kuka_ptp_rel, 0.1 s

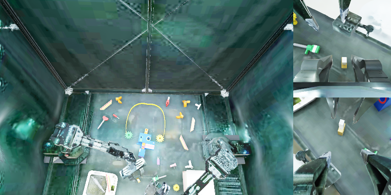R joints 43 28 -4 -44 67 102, -240 -22 102, 41 49 -77, 77 -64 1, 47. L joints -11 12 24 -49 36 -97, -181 45 87, -53 -32 -79, -51 86 -1, 35. Camera -226 20 1231, 44 -2 -90, 1 -100 2

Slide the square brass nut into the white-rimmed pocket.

R: GRIP(48.7)
L: PTP_REL {A1 -0.18, A2 0.55, A3 0.18, A4 -0.78, A5 -0.58, A6 0.82}
L: GRIP(34.8)
